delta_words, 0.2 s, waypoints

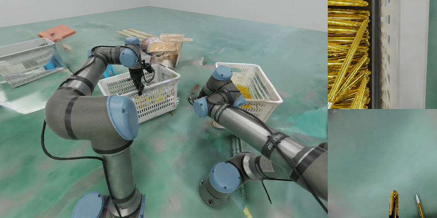R 216 587 657, -14 93 33, -95 -3 -32, 7. L -154 542 728, 4 100 -8, 50 -9 -86, 10. Camera 840, 0 68 73, 100 0 0

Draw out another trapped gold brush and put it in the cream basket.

R right 23 up 25 away 28 tipaway 0 close 7 L tipaway 0 close 10
